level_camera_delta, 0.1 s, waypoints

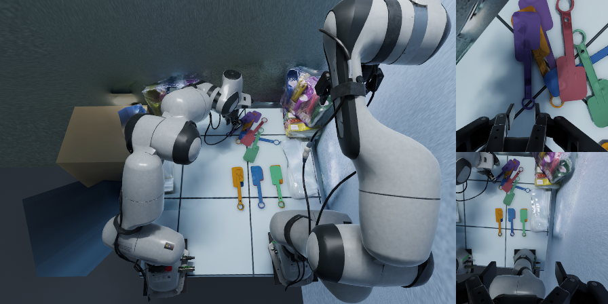R 293 569 463, 0 100 0, 100 0 7, 90. L 3 1111 760, -1 100 0, 70 1 -72, 36. Camera 1183, -1 88 48, 100 1 0

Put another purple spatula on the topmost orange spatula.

R500500500500500499500 L502501500499500499499
